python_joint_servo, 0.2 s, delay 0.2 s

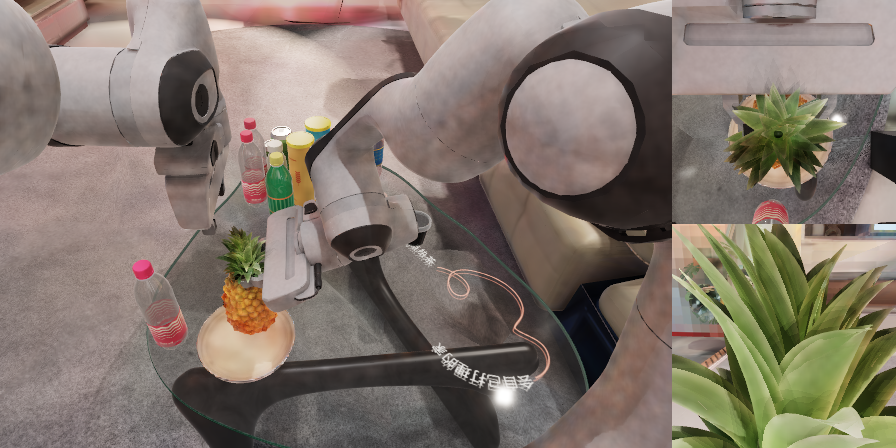R joints 3 12 26 -136 101 126 -103, 413 122 223, 0 94 -34, 100 0 0, 48. L joints 3 -22 -14 -140 -6 117 128, 414 156 356, -1 0 -100, -100 1 1, 76. Camera -93 9 760, 75 -5 -66, -7 -100 0
right.servo_j([0.052, 0.218, 0.460, -2.382, 1.770, 2.201, -1.796])
right.gripper.move(0.048)
left.servo_j([0.051, -0.384, -0.247, -2.436, -0.111, 2.049, 2.236])
left.gripper.move(0.076)

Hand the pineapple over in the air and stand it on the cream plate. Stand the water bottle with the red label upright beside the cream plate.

right.gripper.move(0.037)
left.servo_j([0.013, -0.307, -0.262, -2.526, -0.199, 2.235, 2.240])
left.gripper.move(0.078)
